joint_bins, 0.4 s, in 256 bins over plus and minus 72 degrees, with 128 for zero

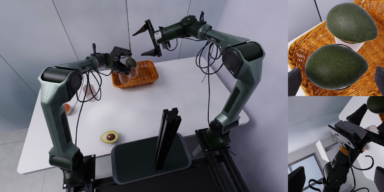R joints 13 100 -85 66 56 20, 400 -44 336, 28 86 -42, -40 -30 -87, 89. L joints -24 116 -83 -8 21 15, 476 56 141, 54 -35 -77, -56 -83 -1, 99. Camera -202 70 727, 60 -13 -79, -22 -98 0

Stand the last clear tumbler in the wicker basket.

133 146 117 149 128 135 228 142 113 138 138 146 96 255
